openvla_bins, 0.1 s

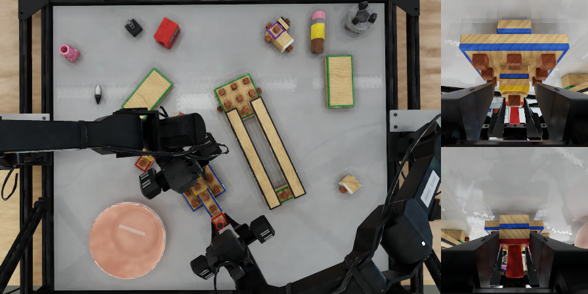R 1 174 656, -38 -59 72, -84 55 1, 31. L -59 81 655, 41 61 68, 84 -54 -2, 44. Camera 716, -1 -1 -100

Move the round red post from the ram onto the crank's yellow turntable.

128 128 128 128 128 128 0 128 128 118 129 127 128 143
